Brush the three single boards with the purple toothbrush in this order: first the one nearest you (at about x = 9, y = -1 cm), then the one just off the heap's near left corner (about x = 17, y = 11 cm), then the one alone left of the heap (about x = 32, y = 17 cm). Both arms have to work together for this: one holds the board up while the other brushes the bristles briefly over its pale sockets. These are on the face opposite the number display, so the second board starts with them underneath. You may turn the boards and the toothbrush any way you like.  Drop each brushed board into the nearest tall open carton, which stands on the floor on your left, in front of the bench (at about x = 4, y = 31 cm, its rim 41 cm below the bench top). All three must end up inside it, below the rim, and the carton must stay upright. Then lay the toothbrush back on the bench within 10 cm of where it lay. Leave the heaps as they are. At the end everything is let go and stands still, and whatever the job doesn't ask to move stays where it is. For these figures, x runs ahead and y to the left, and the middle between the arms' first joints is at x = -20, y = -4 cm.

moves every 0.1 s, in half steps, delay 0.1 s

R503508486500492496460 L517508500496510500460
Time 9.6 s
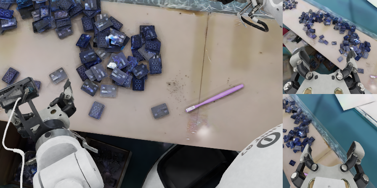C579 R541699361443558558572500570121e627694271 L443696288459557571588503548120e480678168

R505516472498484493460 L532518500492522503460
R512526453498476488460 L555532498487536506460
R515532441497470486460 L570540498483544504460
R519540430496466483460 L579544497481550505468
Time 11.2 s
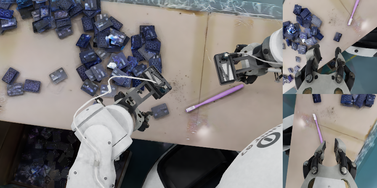C579 R552731306452587492477496597028e653680276 L501729285532588535561509421047e467675188

R512552453498474488500 L566568501483544506500e491494582
R508540464499480491500 L548554499488532504500e482484566
R503528475498486495500 L526540500491522505500
R500514489499494497500e502494522 L513520501497510503500
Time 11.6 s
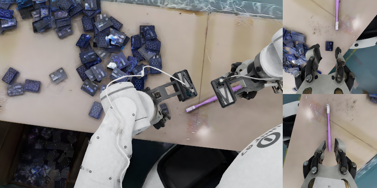C579 R555740297461591484462499592028e654679281 L512740285537591518539502408047e466675201

R499504497e503492519 L506506500e494494510
Le490492503
L496500500
hold
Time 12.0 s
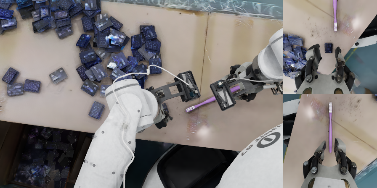C579 R555742296462591483459500591028e654678283 L514742285536592515535501406047e466674204

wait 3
R507510505 L499514497
R514520508 L499524497500502500500
R517518507 L501520496e485484511
R514518503e511484515 L505516498e479478515
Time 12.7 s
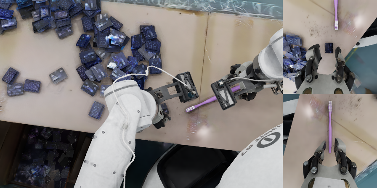C579 R556743297461591483459500591028e654678283 L514745285537592515534501406047e466674204

R509518504e510484519 L496516500
R510520506 L494518498
R507516505 L498516499
R507514505 L501512498e483482515
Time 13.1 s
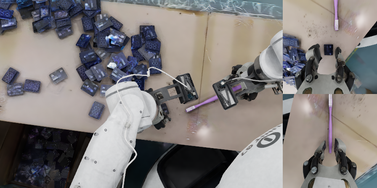C579 R557746297462591482459500591028e656676285 L513747285536592515534502406047e464672206

R506514502 L503512497e480476518
R504516500e504492512 L494512500
R503514497e503492514 L496510500
R504508501500500500472 L500506500500502500460
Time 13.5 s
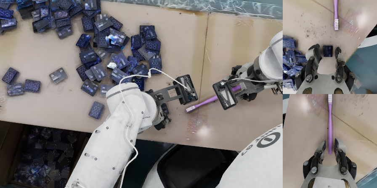C579 R558749297462591482459501591028e656675286 L513750285537592514534501406047e461669208

R501504503500500500472 L502502501500502500460e489484513
R503502503501500498485 L502500501500502500466e489484513
R503502503501502498491 L496500499499500502469
R504502501500502500491 L498500499500500500469
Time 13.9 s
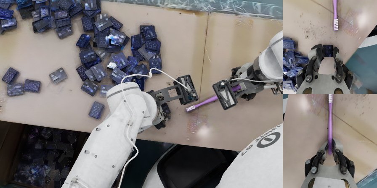C579 R558749297462591482459501591010e656675287 L513750285537592514533501406032e460668210

R504502501500500500491 L503500499500500500469
hold
hold
R502486501 L500482500
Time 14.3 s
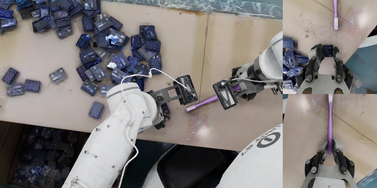C579 R558749297461590482459501591010e656675287 L513750285536592514533501406032e460668210

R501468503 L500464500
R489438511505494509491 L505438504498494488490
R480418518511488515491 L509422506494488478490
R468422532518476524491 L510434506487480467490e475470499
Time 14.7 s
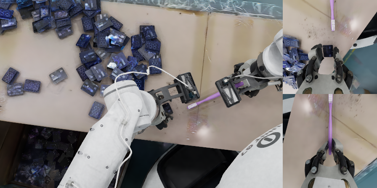C579 R557741299460590484457497590008e658672290 L515742284542590513536496407032e458665209

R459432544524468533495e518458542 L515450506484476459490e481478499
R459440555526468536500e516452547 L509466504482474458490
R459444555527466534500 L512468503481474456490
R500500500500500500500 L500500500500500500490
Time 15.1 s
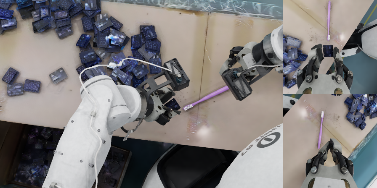C579 R549728308442581487442471577000e661665296 L519731285565575512546473416032e455662208

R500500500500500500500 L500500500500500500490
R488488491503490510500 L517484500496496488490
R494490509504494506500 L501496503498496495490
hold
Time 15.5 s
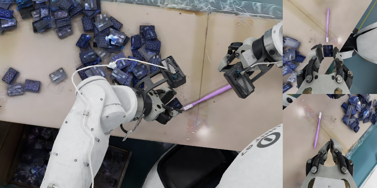C579 R549727309440579487441468574000e661664297 L520729285568572512547469417032e455662207

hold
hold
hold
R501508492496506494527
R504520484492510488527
